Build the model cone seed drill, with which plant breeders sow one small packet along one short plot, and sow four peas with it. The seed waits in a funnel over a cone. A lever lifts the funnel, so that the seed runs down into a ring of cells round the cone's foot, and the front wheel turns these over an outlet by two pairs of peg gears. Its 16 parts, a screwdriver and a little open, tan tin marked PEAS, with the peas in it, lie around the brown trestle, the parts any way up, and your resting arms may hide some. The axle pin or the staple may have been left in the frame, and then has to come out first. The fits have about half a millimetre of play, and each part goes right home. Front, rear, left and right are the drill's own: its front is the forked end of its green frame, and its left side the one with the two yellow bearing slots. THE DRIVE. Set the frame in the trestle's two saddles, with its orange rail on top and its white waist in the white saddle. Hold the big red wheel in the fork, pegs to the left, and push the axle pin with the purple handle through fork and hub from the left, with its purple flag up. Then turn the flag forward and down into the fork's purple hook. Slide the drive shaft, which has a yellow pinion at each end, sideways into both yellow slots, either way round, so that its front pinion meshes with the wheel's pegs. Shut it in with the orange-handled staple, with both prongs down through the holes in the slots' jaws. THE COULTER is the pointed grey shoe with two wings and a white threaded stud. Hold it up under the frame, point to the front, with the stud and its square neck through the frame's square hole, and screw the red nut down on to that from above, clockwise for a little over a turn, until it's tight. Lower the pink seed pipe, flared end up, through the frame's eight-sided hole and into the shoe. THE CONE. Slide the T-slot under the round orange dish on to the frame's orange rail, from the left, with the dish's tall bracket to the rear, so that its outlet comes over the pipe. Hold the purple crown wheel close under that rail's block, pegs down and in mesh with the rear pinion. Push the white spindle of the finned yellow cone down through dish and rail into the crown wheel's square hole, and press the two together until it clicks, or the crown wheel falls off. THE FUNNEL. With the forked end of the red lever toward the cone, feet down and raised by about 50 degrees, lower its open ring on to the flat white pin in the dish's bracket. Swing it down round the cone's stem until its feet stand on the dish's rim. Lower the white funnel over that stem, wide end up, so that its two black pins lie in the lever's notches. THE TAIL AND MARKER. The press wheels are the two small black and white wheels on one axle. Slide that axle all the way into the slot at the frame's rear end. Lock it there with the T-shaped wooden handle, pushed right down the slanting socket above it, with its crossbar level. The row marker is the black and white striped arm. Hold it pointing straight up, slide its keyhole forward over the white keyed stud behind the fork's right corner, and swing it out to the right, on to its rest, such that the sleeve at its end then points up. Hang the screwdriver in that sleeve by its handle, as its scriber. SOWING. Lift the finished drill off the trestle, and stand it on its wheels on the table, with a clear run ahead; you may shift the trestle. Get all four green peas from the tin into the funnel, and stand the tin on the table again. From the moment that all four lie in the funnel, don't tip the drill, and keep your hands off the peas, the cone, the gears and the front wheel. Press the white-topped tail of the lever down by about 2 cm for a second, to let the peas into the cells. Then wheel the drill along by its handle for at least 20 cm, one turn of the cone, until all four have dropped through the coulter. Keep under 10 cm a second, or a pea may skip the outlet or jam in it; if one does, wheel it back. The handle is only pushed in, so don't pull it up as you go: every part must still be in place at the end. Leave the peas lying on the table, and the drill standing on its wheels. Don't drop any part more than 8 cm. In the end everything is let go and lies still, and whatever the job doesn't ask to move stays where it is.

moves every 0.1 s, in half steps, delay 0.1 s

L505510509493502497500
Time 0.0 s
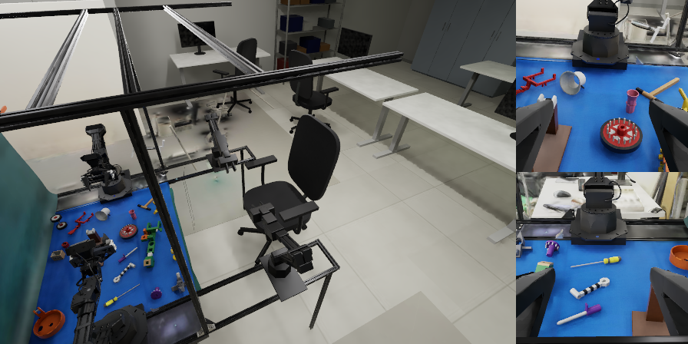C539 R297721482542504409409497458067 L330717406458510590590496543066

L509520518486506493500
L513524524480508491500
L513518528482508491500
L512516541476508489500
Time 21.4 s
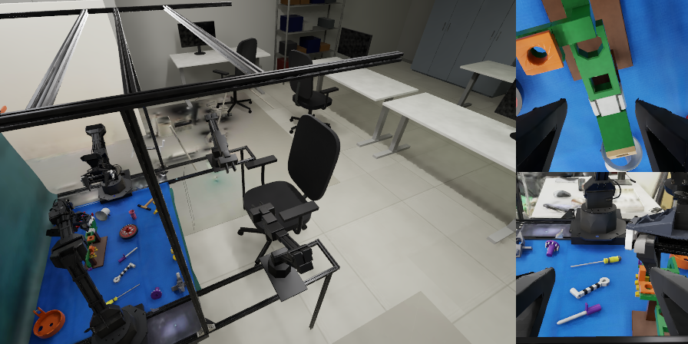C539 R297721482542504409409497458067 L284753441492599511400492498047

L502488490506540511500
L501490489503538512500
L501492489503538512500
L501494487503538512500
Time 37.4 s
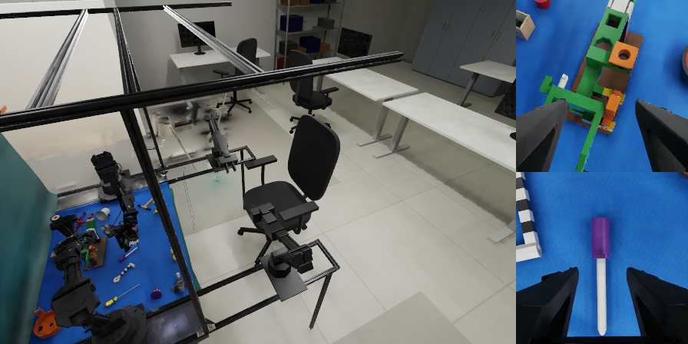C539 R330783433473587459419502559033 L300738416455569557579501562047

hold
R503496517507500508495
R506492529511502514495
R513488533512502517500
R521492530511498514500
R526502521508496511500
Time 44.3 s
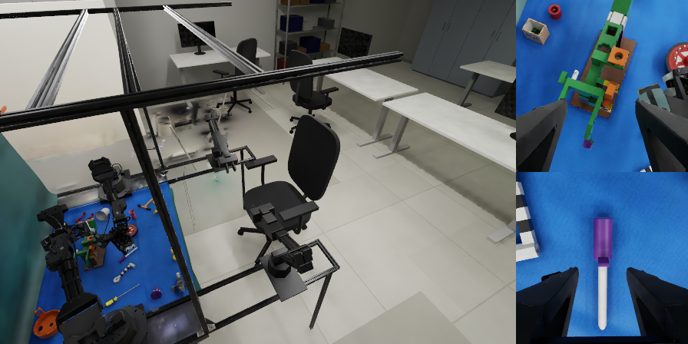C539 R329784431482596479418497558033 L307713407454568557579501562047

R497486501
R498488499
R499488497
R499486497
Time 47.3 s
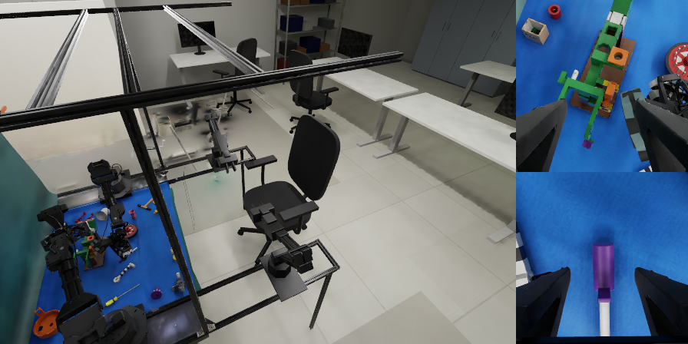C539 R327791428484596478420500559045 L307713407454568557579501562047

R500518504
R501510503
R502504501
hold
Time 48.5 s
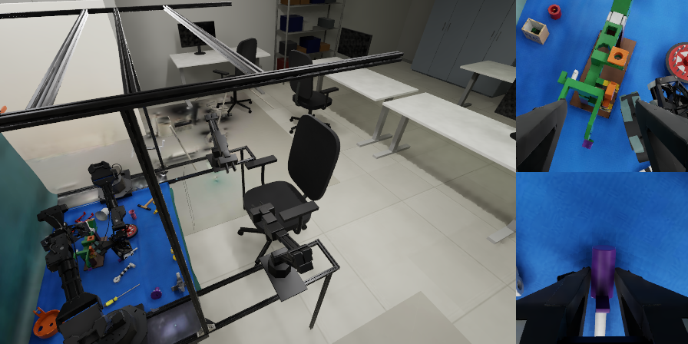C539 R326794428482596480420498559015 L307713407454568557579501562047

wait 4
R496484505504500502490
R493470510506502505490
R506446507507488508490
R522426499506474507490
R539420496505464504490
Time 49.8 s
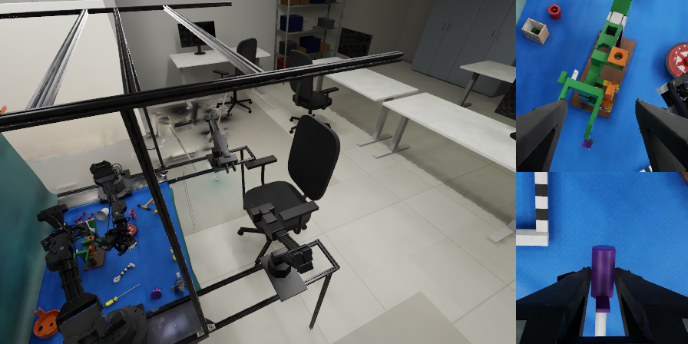C539 R331778429480596482406487532015 L307713407454568557579501562047

R544458505503458499490
R545466508504458497490
R545468508502458496490
R546476511500458496490
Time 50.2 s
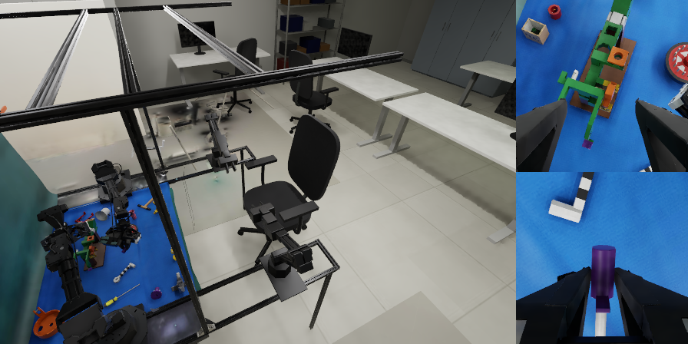C539 R338772430485597480401486505015 L307713407454568557579501562047

R549478510499456493490
R549480510497456492490
R550482510496458489490
R551490513495458487490
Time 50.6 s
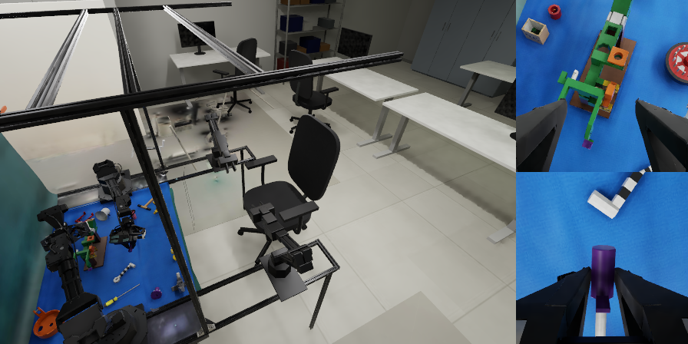C539 R344772431493597478403488477015 L307713407454568557579501562047

R554494517493456486490
R552508520493460486490
R550516521494462484490
R544524525498470486490
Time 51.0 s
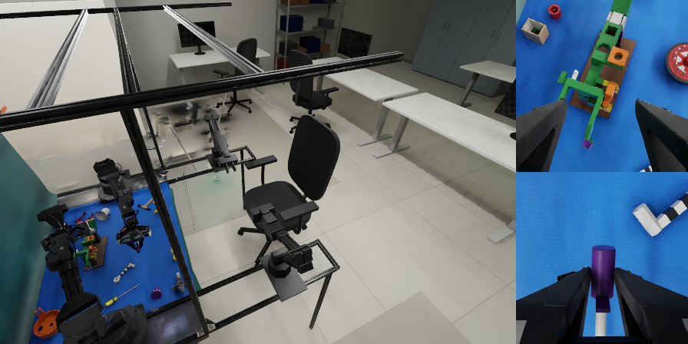C539 R351777433504597476412492453015 L307713407454568557579501562047

R534520522500480487490
R528516520499486488490
R522504515498490490490
R516502514501494494490
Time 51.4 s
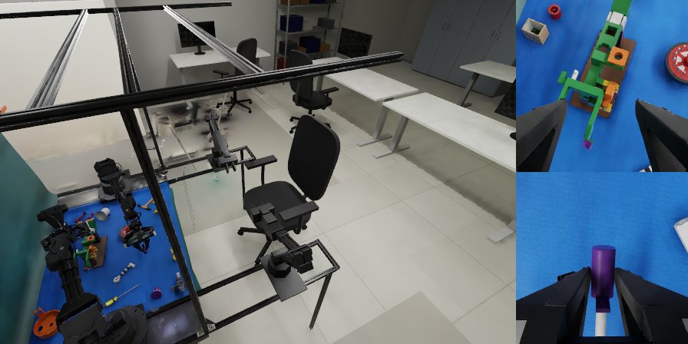C539 R355784436512597477418496442015 L307713407454568557579501562047

R511504514
R508506515
R510508516504498497490
R508508515
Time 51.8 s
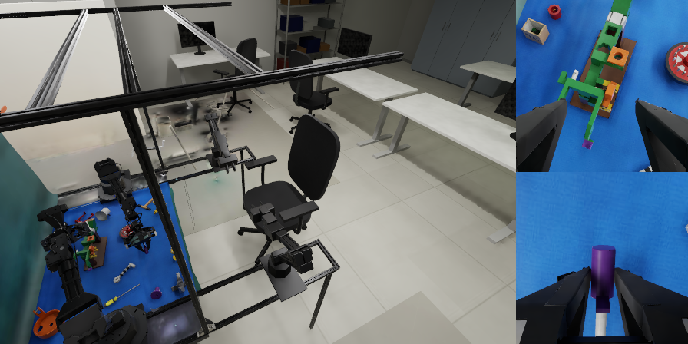C539 R356786437513597478419498441015 L307713407454568557579501562047

R508510515
R508514517504498497490
R508512515
R508510515
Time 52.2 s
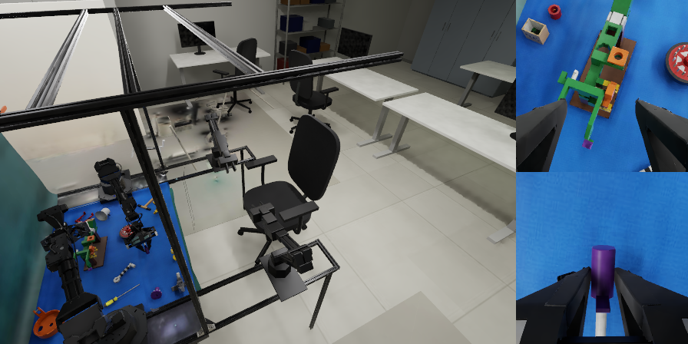C539 R356787438514597479420499440015 L307713407454568557579501562047

R507506512
R506504510
R506504510
R506504510
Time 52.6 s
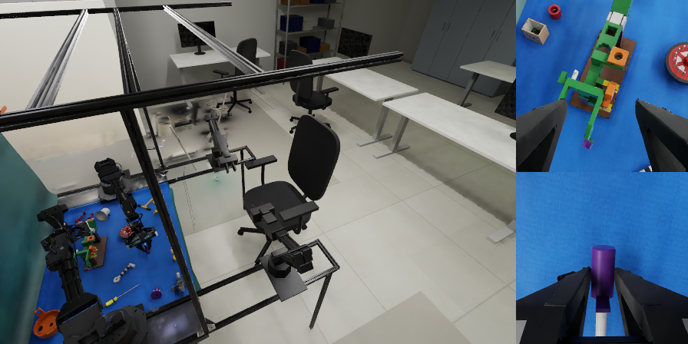C539 R357788438514597479420499440015 L307713407454568557579501562047

R505502509
R504502506
hold
hold
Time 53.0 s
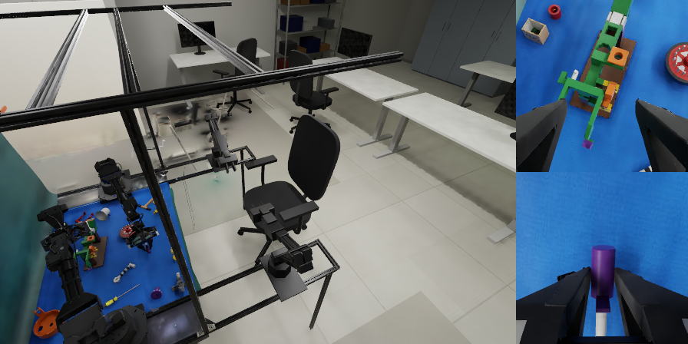C539 R357789439515597480420500440015 L307713407454568557579501562047

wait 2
R500506496
R502512492499498497490
R502512492
R498514495
R495518497
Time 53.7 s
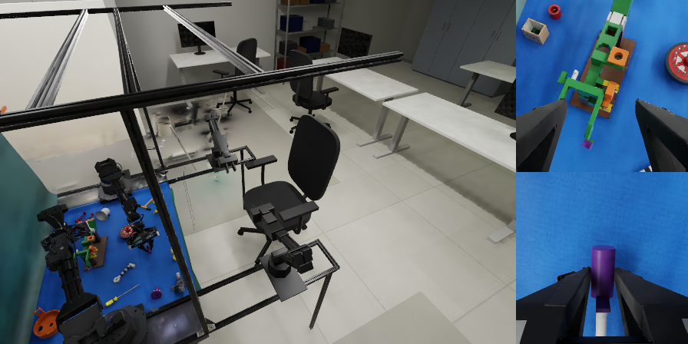C539 R358790439517596479421501439015 L307713407454568557579501562047

R494522499
R493522501504502502490
R493520501
R492514498
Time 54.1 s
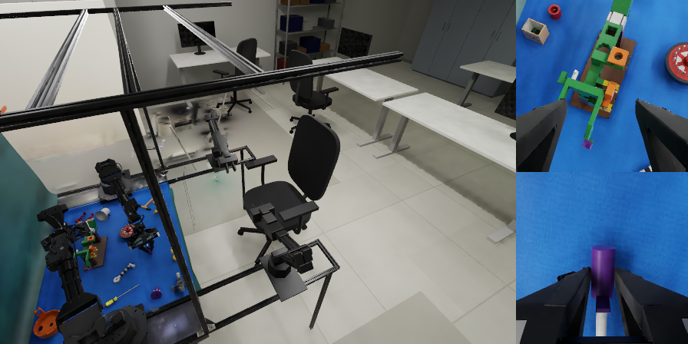C539 R358792439516597480421501439015 L307713407454568557579501562047

R493510497
R493508497
R493508497
R493508497
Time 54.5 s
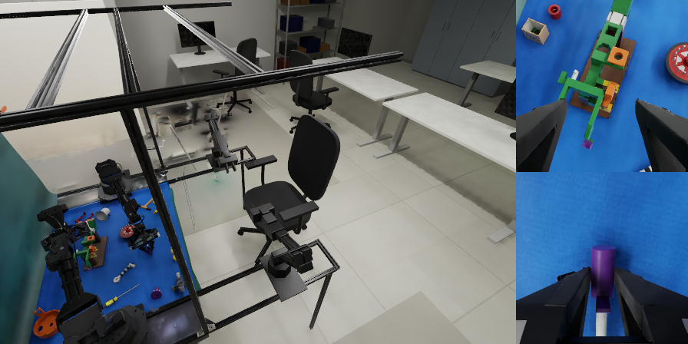C539 R358793440516597481421501439015 L307713407454568557579501562047

R495504497
R496502498
R497500496
R497498496
hold
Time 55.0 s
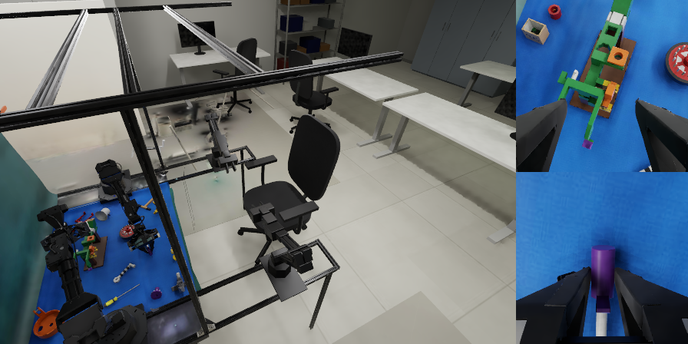C539 R358793439516597481421501439015 L307713407454568557579501562047

hold
hold
R500500500500500500520
R500500500500500500520
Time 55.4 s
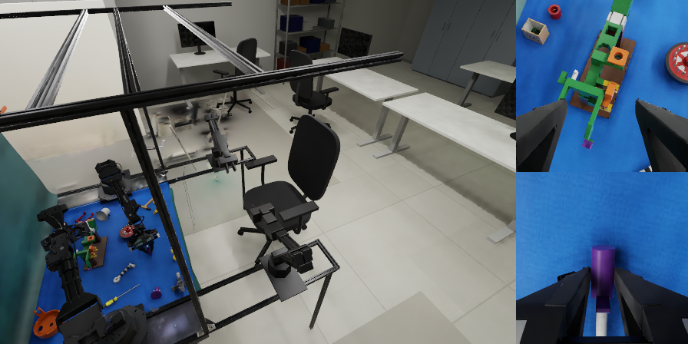C539 R358793439516597481421501439017 L307713407454568557579501562047

R500500500500500500515
hold
hold
hold
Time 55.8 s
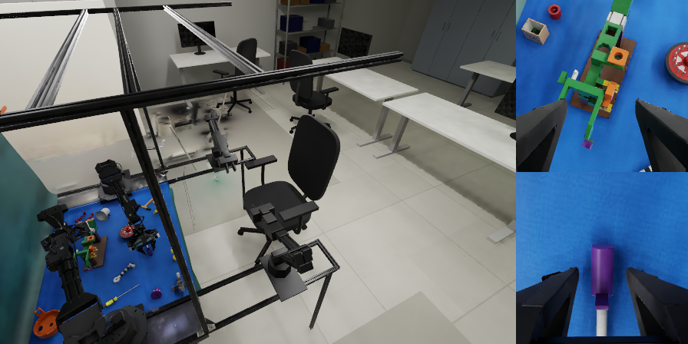C539 R358793439516597481421501439033 L307713407454568557579501562047

hold
R496490505502500501500
R492480507503500504500
R490458511
R491438514
R497420507
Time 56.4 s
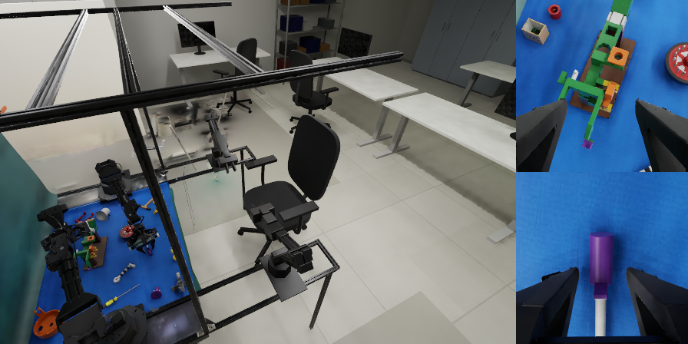C539 R355792442513598484421501439033 L307713407454568557579501562047

R500414504494500495500
R502436501494500495500
R504456500495498496500
R504472500
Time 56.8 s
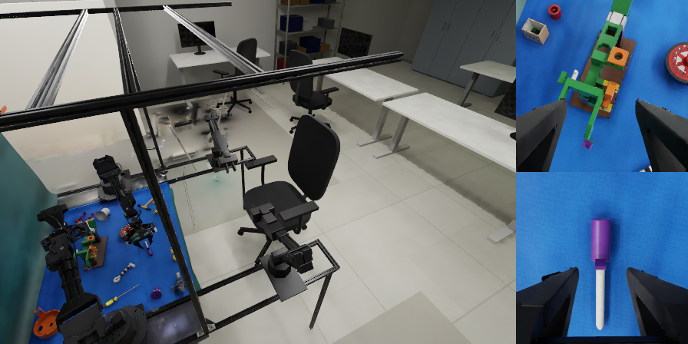C539 R355784442514597483420501439033 L307713407454568557579501562047

R503474499
R504474497
R504474497
R503480499
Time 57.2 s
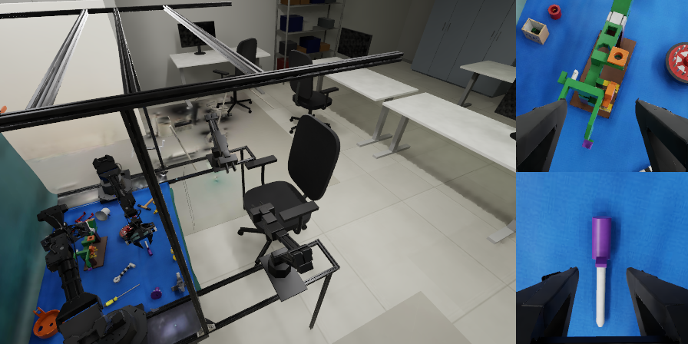C539 R355783442514597483421501439033 L307713407454568557579501562047

R503484499
R503492499
hold
hold
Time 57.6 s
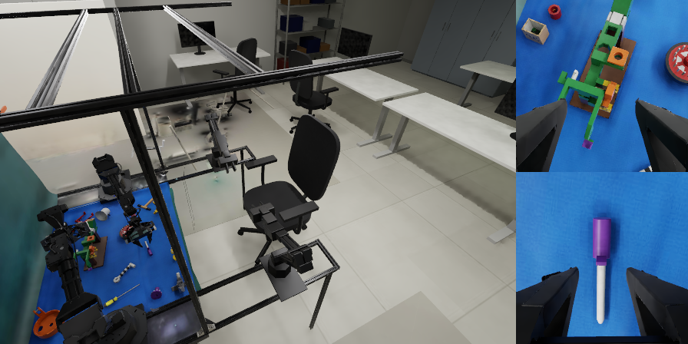C539 R355781442515597482421501439033 L307713407454568557579501562047

R480482486494504495500
R460464472490510493500
R455464470490510493500
R444462474490512493500
R441460483490510493500
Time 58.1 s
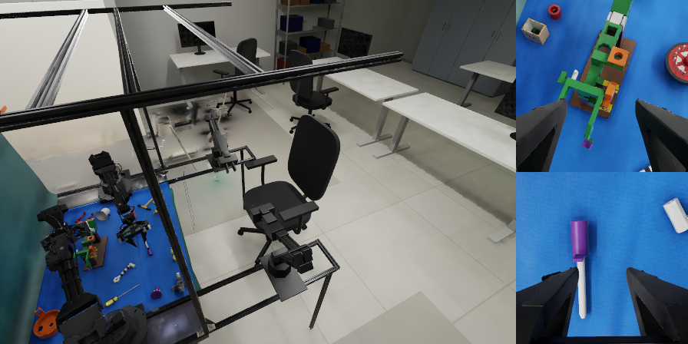C539 R350775438518595476418501442033 L307713407454568557579501562047

R439456489490510493500
R435454492490512493500
R434458495490512493500
R433460497490512493500
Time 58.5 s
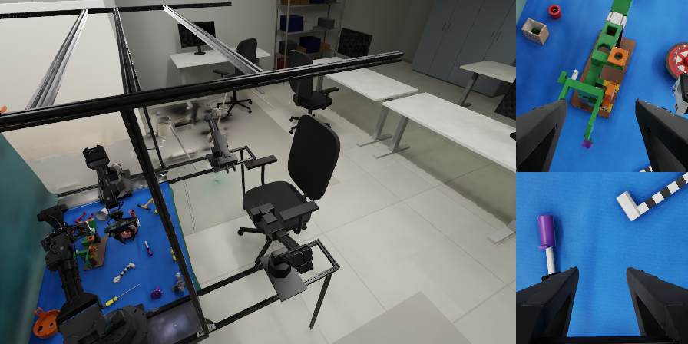C539 R338765436521592467414501448033 L307713407454568557579501562047

R433460502487512494500
R429464504487512494500
R431466505489512495500
R430472509489512495500
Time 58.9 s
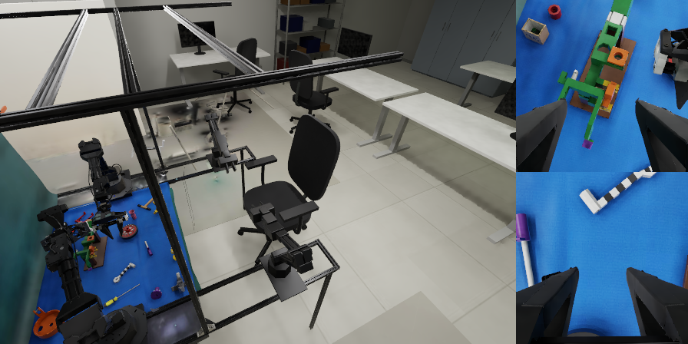C539 R328757436522588459411501454033 L307713407454568557579501562047

R428474512489512495500
R429476515489512495500
R429478520489512495500
R428482521489512495500
